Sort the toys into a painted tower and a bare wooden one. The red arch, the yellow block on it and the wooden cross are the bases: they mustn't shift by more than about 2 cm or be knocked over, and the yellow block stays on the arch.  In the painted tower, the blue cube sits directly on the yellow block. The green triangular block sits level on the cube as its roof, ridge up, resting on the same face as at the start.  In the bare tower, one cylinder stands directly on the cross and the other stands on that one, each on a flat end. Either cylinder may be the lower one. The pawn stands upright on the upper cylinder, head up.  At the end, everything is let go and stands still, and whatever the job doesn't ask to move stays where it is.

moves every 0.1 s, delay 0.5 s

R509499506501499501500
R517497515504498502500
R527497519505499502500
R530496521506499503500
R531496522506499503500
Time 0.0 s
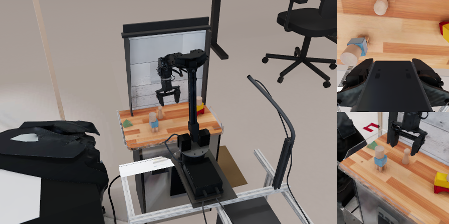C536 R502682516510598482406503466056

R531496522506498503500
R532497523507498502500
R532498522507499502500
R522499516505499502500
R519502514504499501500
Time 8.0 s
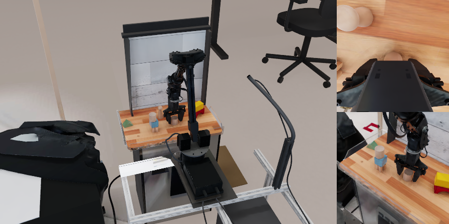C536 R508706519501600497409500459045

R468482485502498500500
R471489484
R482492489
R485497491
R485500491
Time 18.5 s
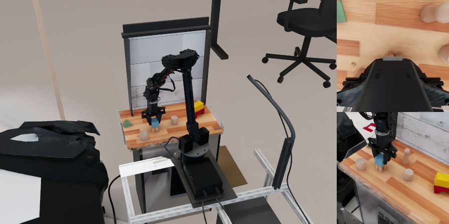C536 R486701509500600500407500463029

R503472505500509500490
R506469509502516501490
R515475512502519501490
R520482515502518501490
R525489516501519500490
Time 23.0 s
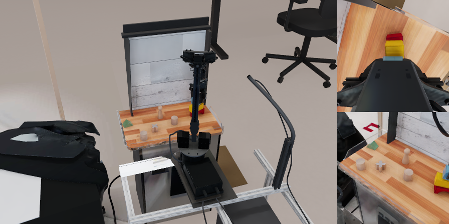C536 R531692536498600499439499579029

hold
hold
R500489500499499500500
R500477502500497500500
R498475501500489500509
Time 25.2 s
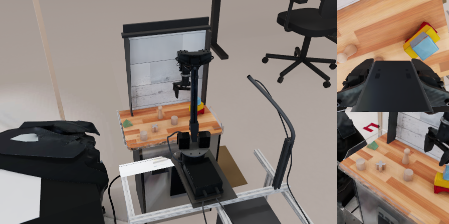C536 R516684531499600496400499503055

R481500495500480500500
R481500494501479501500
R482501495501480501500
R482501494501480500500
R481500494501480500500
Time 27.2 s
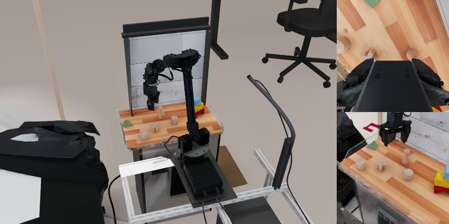C536 R485689521501600499479499402055

R480502497500480500500
R480502497500480500500
R475504497500483501500
R470505498500486500500
R480504498500491500500
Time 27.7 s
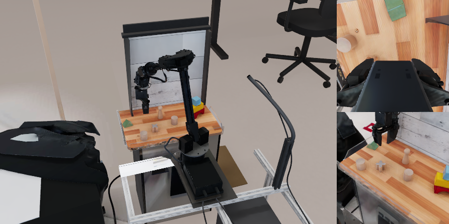C536 R476691519501600498518498402055

R486509498499496500500
R488513499
R488513499
R488511499
R489508500
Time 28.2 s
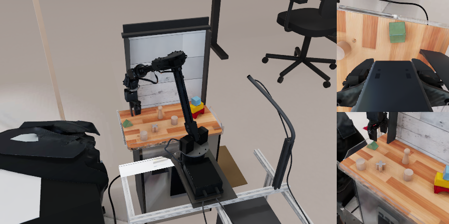C536 R465693519501600500543500410055

R492504499
R496504499
R496505500
R497507500
R497507499
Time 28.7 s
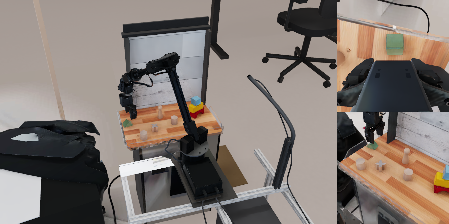C536 R461699519502600499545498411055

R497507498
R497504498
R497501499
R497499499
R497499499
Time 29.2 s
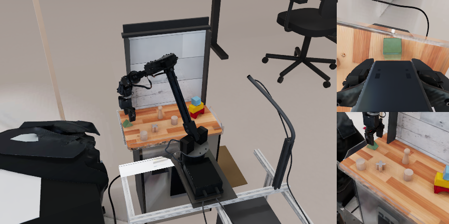C536 R461701519502600499545499411055

R498500498
R498500498
R498499499
hold
hold
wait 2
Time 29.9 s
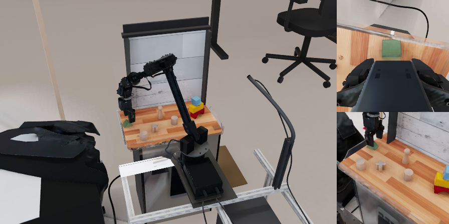C536 R460703519501600499545499411055

R500505499
R499510497
R499512498
R500512497
R501510498
R501507499
R502505499500499500464
R501503499500499500464
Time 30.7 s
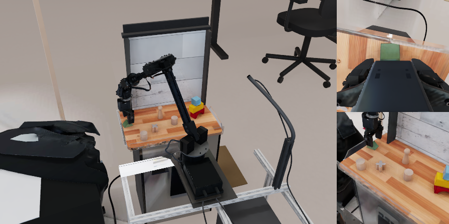C536 R459704519500600500545500411055

R501501499500500499478
R501500500500500499490
R501501499500500500490
R500501499500500500490
R499488501
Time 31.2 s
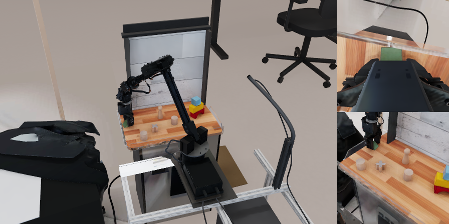C536 R459708519500600500545500411029

R497476503
R503464504500498500490
R511456503
R521462507502498502490
R531475508
R536484507500500500490
R537487507
R538488507501499500490
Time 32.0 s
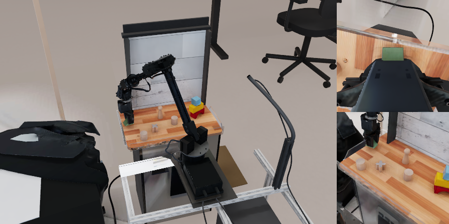C536 R460702517503600496546495411029

R539489507
R539490507500500500490
R539490508
R539489507501500500490
R538490508
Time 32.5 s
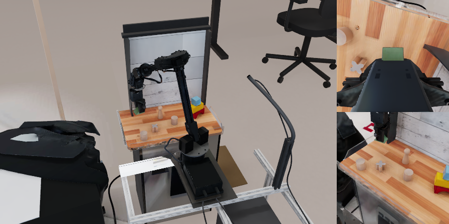C536 R474692520500600498550499414029

R538490508500500500490
R539490509
R539491509500500499490
R538490511
R537490511500500500490
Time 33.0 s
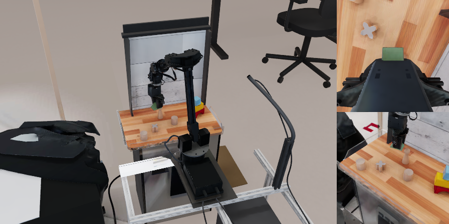C536 R493688524499600499554500416029

R537489512501499500490
R538490513
R534492511500501500490
R523494507
R519498505499500500490
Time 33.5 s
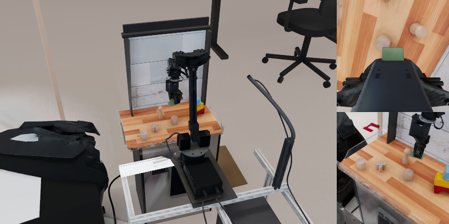C536 R509686528500600498556498417029

R519501505
R519501505
R517501504
R513499503
R509499501
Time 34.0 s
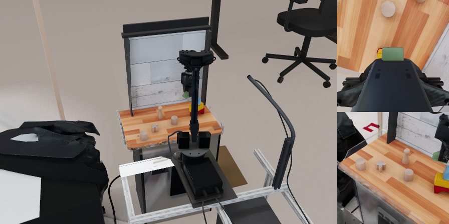C536 R523681534499600501559502419029

R506502500
R505505500499499499490
R504506500
R505506500
R505506500
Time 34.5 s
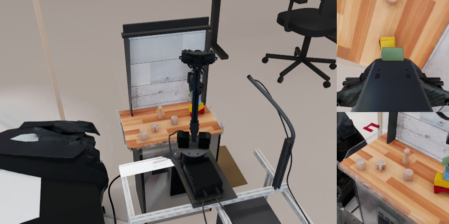C536 R529682536499600501558502419029

R505503501
R504501500
R503500501
R503500501
R502500501
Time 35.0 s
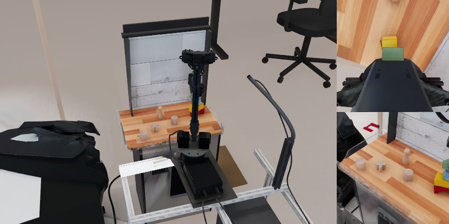C536 R530684536499600499559500419029

hold
hold
hold
hold
R501502500
R502504500
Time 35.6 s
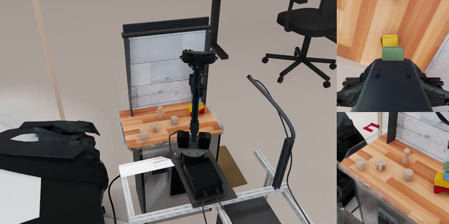C536 R531685536499600499559500419029

R502505500
R501504500
R499502500500500500518
R500501499500500500518
R500501499500500500512
hold
R500501498
hold
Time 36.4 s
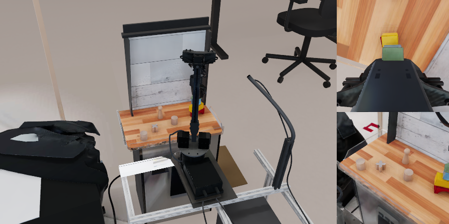C536 R532686537499600500559500419031

hold
R498487501500501500500
R496474502500502500500
R485471494500509500509
R474473486501516500509
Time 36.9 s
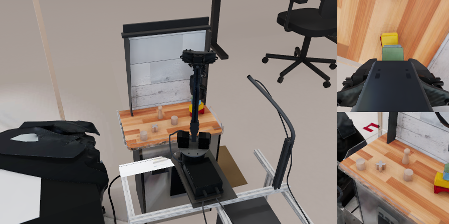C536 R532686537499600500559501419046

R468481481501514500505
R466492479501512500500
R472498482500510501500
R473501483500510501500
R471504482501513500500
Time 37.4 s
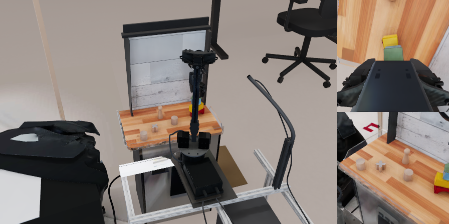C536 R529681535499600499548499412052

R473504484501509500500
R479514489501509501500
R485525492502513501500
R489525492500511500500
R493521495499508500500
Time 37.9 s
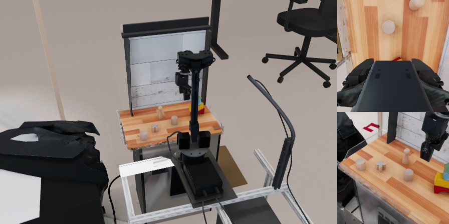C536 R514680524500600496521496402054

R496521498499507500500
R498520498499507500500
R497515498499506501500
R498512498499505501500
R498507499
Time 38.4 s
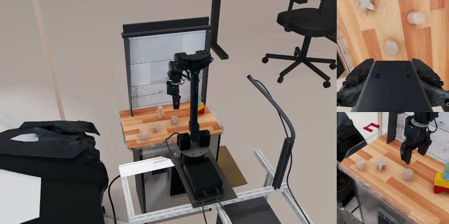C536 R508687521500600501504501400054

R497505499
R497506499500502500500
R498508499500503500500
R498508498499502500500
R498508498499503501500
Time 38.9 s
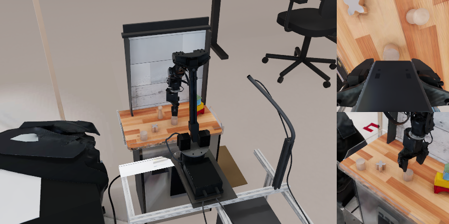C536 R508696521500600500494500400054

R498505499
R498503499
R498501499
hold
R498500499
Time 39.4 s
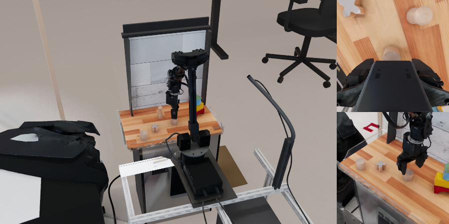C536 R508699521500600500491500400054

hold
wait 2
R499506500
R499513499
R500516498
R500515497
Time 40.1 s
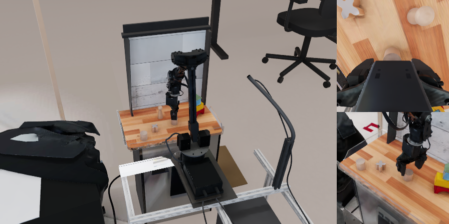C536 R508700521500600500490500401054

R499511498
R500508499
R500504500500500499463
R500502499500500499463
R500501500500499500478
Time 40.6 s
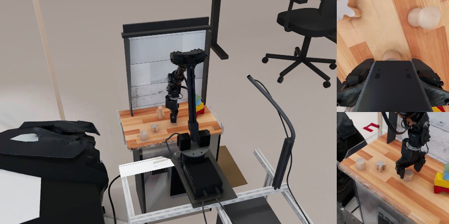C536 R507704521499600500489500401054

R501501500500499500491
R500501499500499499491
R501501500500499499491
R500490502
R499480504500500500490
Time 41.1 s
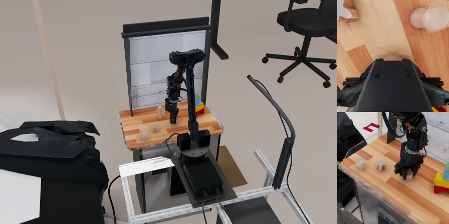C536 R507707520500600500488500401028

R495472501500508500490
R490468497501514500490
R481474493502515500490
R475482488502515500490
R472491484501513500490
R474495485501511500490
R482498487500507500490
R486498491501506500490
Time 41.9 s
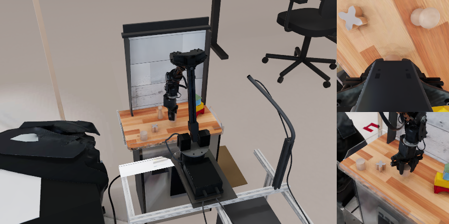C536 R504699517500600497469497405028

R487499492501507500490
R488499492500506500490
R490499494501504500490
R492499496501503500490
R495498498
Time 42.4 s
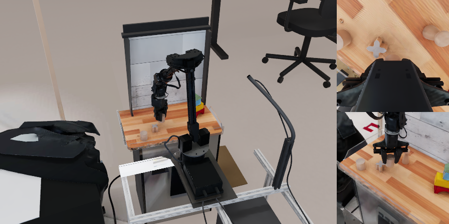C536 R493697512500600497452498412028

R497500500501501500490
R497503499501503500490
R496504498
R496504498500502500490
R497502499
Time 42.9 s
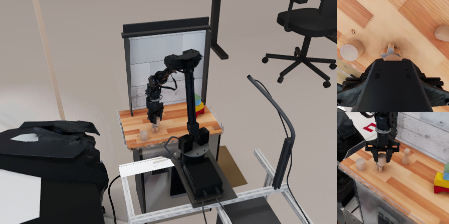C536 R489698508501600497444498417028

hold
hold
hold
R502502502
R504504501
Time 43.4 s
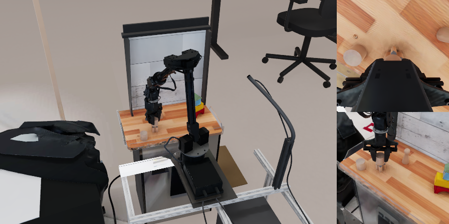C536 R487698508500600499441499419028

R505504501
R504503501
R503502502500500500519
R502501501500500500519
R502500501500500500512
hold
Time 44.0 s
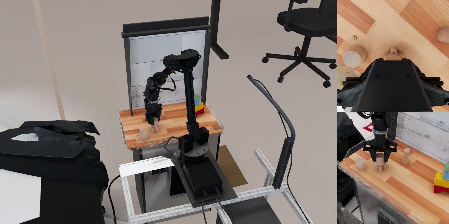C536 R487699508500600499441500419028

hold
hold
hold
R499489502
R497478504500501500500
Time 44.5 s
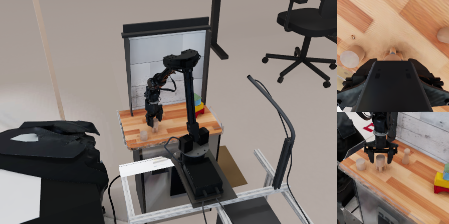C536 R487700508500600500441500419045

R496473500500509500510
R494471498501515501510
R490475491502515501505
R486479486502516501500
R482487481501514500500
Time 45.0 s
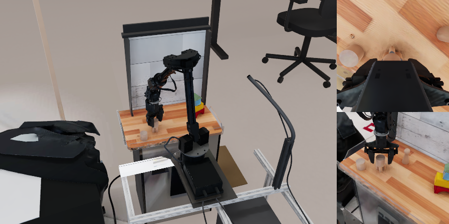C536 R488699507502600496441498419045

R481494479501514500500
R482504479500514500500
R486510481500513500500
R492508488500508500500
R496510494500506500500
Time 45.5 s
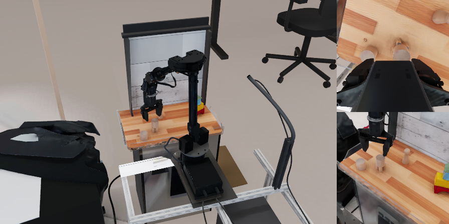C536 R483689503500600498418499443054

R497513497501508500500
R497513496500507500500
R498511496499506499500
R499507497499504499500
R498506498500502500500
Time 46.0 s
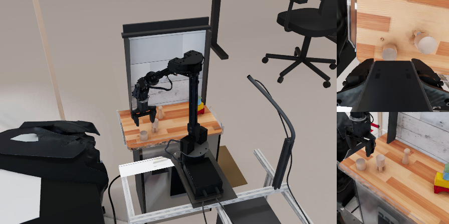C536 R478691497500600499408500461054

R499507498500502500500
R500508497499503500500
R499508498500503500500
R499506498
R500503498
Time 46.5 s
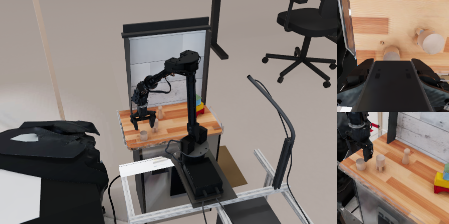C536 R477696496500600500404500472054

hold
hold
hold
hold
hold
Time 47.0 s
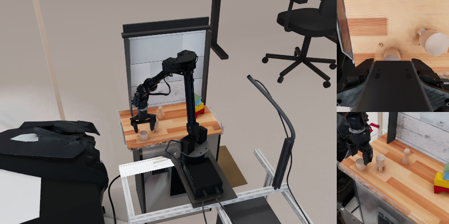C536 R477699496500600500403500475054

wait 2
R500507500499501499500
R500513499
R500516499
R500515498
R500511498
R500508498
R499504500499500500463
R500501499499500500463
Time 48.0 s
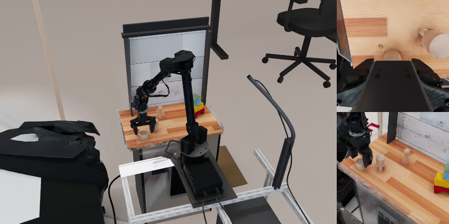C536 R477703495500600500403500475054

R500500500500500500478
R499499500500500500490
R500499500500500501490
R500500500500500500490
R498490502
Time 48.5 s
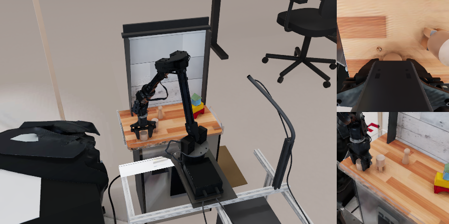C536 R477707495501600499403501476028

R496479504
R498470503500492500490
R497462504501485502490
R502461507501484502490
R507463511502484502490
R514472519502486502490
R517482523502488501490
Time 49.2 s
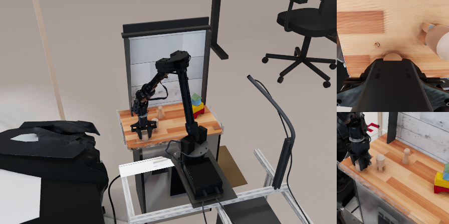C536 R477703494503600496404502472028

R516490518501493500490
R513495515500494500490
R512499514500494500490
R511501513501495500490
R509501510501496500490
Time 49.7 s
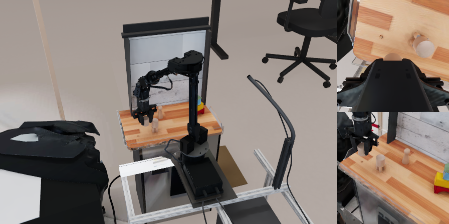C536 R480690498501600497416499446028

R507500509501497500490
R505502506
R503504504500498500490
R502506504
R502507503501499500490
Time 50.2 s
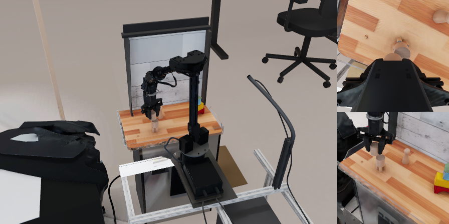C536 R486689504501600497424499435028

R502505503
R501502502
R501500502
hold
R501500502
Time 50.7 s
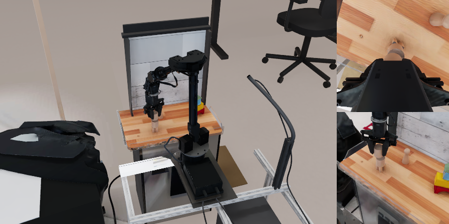C536 R487691506500600498427499432028

R501500502
hold
hold
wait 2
R501501501
R503504500
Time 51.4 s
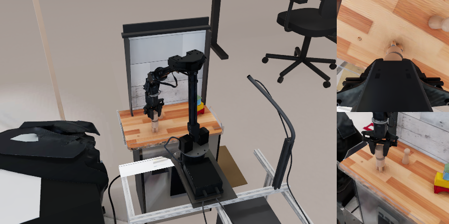C536 R487691507500600499427499432028

R502504500
R501504499
R501503499499499500518
R500501499499500500518
R500500499500501500512
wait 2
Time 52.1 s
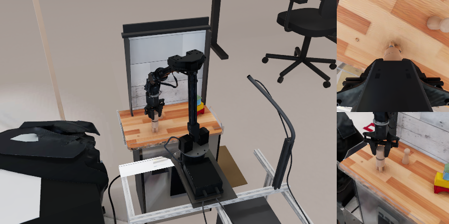C536 R488692508500600499427500432028

hold
hold
R499490501
R498479503
R500469507500497500510
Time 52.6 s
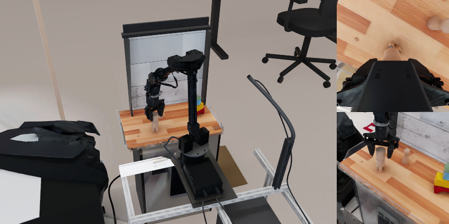C536 R488693507500600499428499431045

R501461510501495501510
R503472523502494502505
R506487533501495501500
R507494530500497500500
R508505527499497499500
R507510528499496499500
R508511526499497500500
R505506515
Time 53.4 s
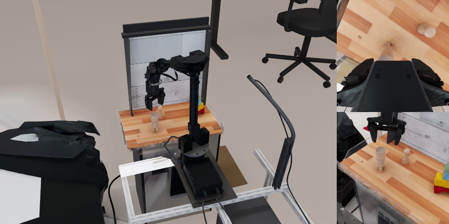C536 R488681514499600499433499426054

R503508508499499500500
R501511508500497500500
R502513507
R502511507500498500500
R501507506
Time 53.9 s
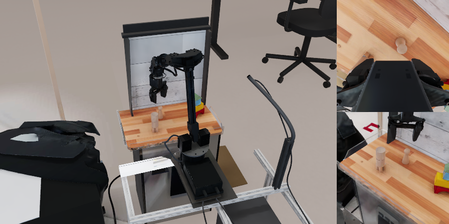C536 R492684527499600499438499422054

R500506504
R500506502
R500506502
R500507501501498500500
R500506500
